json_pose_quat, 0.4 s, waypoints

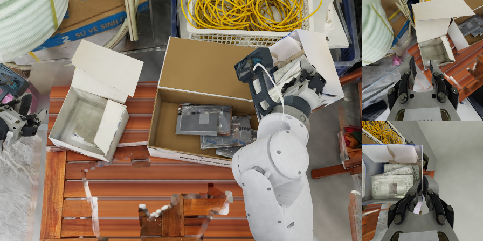R 498 -191 342, 84 -38 -38, 13 -53 84, 1. L 446 359 201, 64 -38 -67, -50 -87 0, 34. Camera 127 33 1111, 32 2 -95, 5 -100 0
{"right": {"position": [0.498, -0.191, 0.342], "rotation": [0.391, 0.780, 0.285, 0.396], "gripper": 0.001}, "left": {"position": [0.446, 0.359, 0.201], "rotation": [0.108, 0.882, -0.236, 0.394], "gripper": 0.034}}

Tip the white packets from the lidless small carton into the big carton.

{"right": {"position": [0.494, -0.180, 0.345], "rotation": [0.438, 0.757, 0.289, 0.389], "gripper": 0.000}, "left": {"position": [0.446, 0.359, 0.202]}}
